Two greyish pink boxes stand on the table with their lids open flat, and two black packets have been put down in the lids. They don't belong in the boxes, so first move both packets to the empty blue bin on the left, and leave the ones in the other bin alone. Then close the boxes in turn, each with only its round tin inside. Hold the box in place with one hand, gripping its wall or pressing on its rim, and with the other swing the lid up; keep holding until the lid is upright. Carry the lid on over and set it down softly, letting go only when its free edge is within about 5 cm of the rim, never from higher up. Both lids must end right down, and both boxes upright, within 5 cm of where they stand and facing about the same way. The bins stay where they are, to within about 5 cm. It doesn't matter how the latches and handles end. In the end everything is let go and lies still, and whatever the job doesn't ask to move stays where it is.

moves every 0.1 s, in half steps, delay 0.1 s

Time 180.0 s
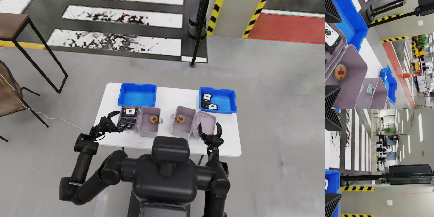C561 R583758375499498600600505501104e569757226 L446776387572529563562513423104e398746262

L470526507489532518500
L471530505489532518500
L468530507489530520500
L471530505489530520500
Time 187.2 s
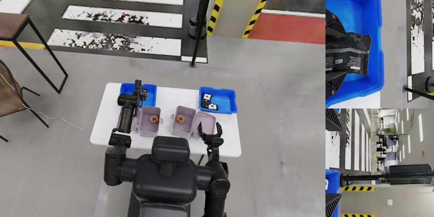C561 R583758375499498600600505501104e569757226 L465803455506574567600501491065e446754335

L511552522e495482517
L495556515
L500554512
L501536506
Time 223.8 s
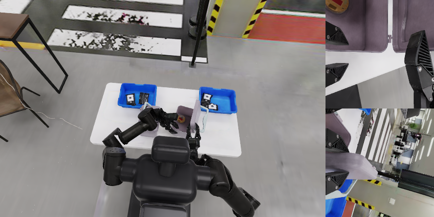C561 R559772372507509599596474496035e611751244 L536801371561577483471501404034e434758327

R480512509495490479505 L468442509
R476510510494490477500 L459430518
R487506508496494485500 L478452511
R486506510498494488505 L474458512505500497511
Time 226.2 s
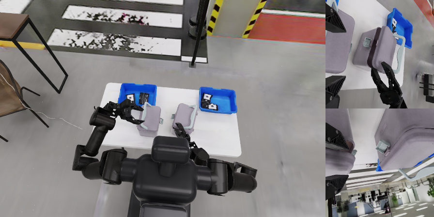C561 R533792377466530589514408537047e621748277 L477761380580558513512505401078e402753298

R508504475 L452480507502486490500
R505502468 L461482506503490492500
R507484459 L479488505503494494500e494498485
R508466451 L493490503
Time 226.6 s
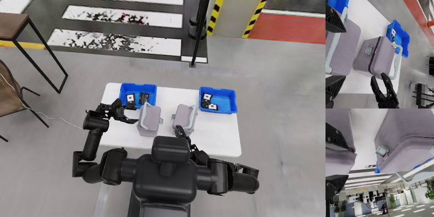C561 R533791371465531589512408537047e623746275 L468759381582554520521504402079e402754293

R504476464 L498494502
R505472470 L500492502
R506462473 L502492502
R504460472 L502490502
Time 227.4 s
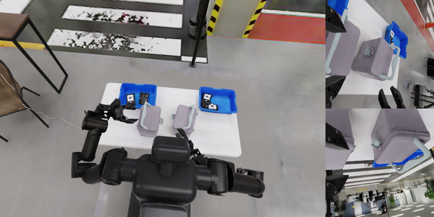C561 R533776360465531588512408537047e627741270 L467758381582553520522504402079e402754292

R507490493
R505492493
R505494493
R505494493
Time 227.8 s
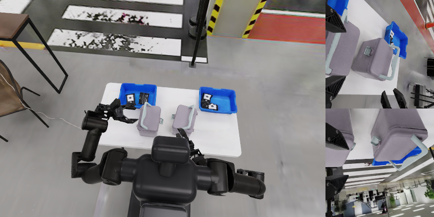C561 R534773359465531588512408537047e627741269 L467758381582553520522504402079e402754292

R505494495
R505498495
R505504497
R504506499
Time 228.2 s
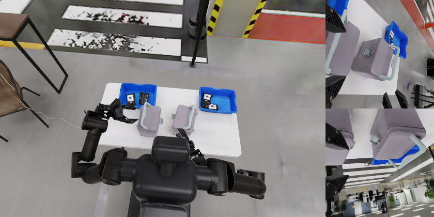C561 R534770358465531588512408537047e627740269 L467758381582553521522504402079e402754292

R504506501
R504506501
R504506501
R504506501
R502504500
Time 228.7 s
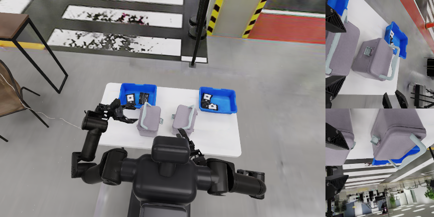C561 R534771358465531588512408537047e627740269 L467758381582553521522504402079e402754292

hold
hold
hold
hold
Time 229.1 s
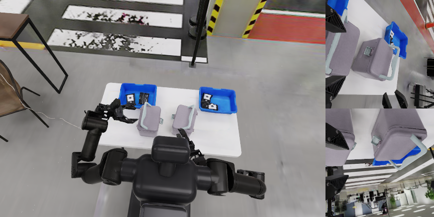C561 R534771358465531588511408537047e627740269 L467758381582553521522504402079e402754292

hold
hold
hold
hold
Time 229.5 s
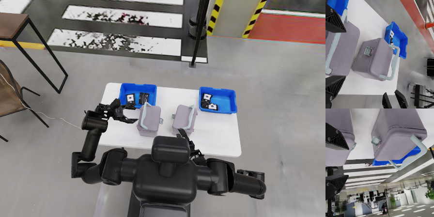C561 R534771358465531588511408537047e627740269 L467758381582553521522504402079e402754292

hold
hold
hold
hold
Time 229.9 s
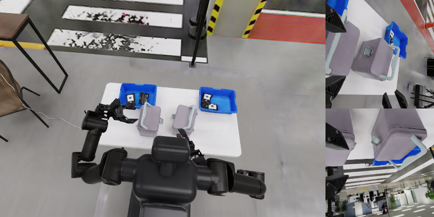C561 R534771358465531588511408537047e627740269 L467758381582553521522504402079e402754292

hold
hold
hold
hold
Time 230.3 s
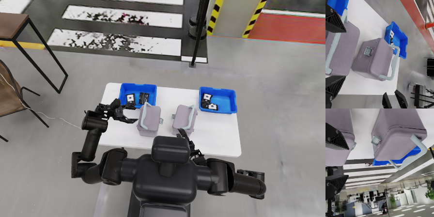C561 R534771358465531588511408537047e627740269 L467758381582553521522504402079e402754292

done
